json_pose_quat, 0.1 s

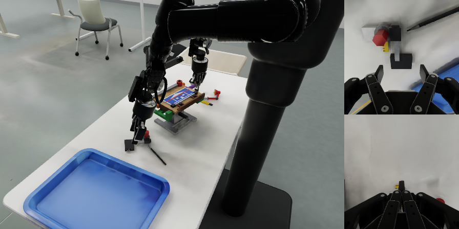R 353 -150 53, 4 -1 -100, -8 -100 0, 0. L 404 292 53, 27 24 -93, -68 73 -1, 72. Camera -76 807 677, 41 -69 -60, -86 -52 1
{"right": {"position": [0.353, -0.150, 0.053], "rotation": [0.003, 0.999, -0.039, 0.022], "gripper": 0.000}, "left": {"position": [0.404, 0.292, 0.053], "rotation": [0.171, -0.361, 0.915, 0.062], "gripper": 0.072}}

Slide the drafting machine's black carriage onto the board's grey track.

{"right": {"position": [0.352, -0.150, 0.041], "rotation": [0.003, 0.999, -0.042, 0.020]}, "left": {"position": [0.403, 0.291, 0.054], "rotation": [0.169, -0.360, 0.915, 0.063], "gripper": 0.071}}
